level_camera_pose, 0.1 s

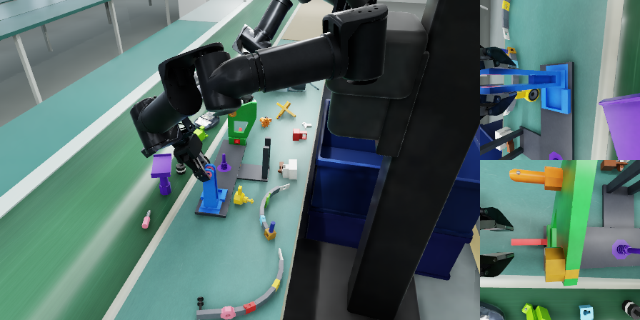R 4 695 1310, -4 96 -26, -99 0 16, 32. L -102 646 854, 49 87 -8, 16 0 99, 32. Camera 788, 0 57 82, 100 0 0
R501674578496596474401500516032 L474662464549587492516500599032

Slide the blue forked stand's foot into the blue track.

L475662464549587492517500599020
